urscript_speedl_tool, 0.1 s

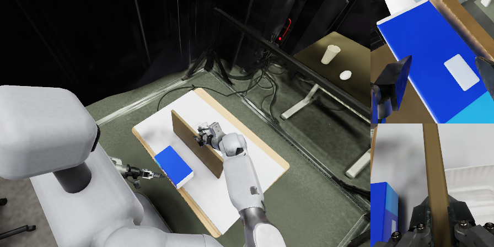R 50 908 532, -45 71 55, 77 -1 64, 16. L -126 1061 376, 91 40 0, -37 82 44, 64. Camera 1100, 0 83 56, 100 0 0

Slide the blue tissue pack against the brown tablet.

speedl(in_tool([0.000, 0.000, 0.000, 0.00, -0.02, -0.02]), a=5) # right
rq_move(255) # right
speedl(in_tool([-0.011, 0.001, 0.007, 0.00, 0.00, 0.00]), a=5) # left
rq_move(73) # left
